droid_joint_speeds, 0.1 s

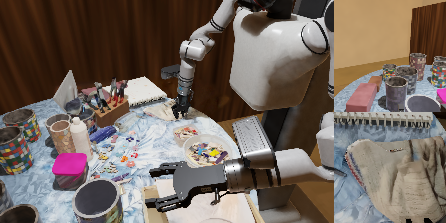R joints 22 110 -127 -104 -156 -105 304, 227 -209 23, 6 -17 -98, -94 -33 0, 23. L joints 10 -122 54 104 104 62 -119, 420 328 244, 93 -25 -28, -26 -97 2, 62. Camera 454 607 605, -17 -82 -55, -98 20 0

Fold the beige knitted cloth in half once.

[-0.03, -0.07, 0.22, -0.38, 0.19, -0.25, 0.02, 1.00, 0.00, 0.00, 0.00, 0.00, 0.00, 0.00, 0.00, 0.00]
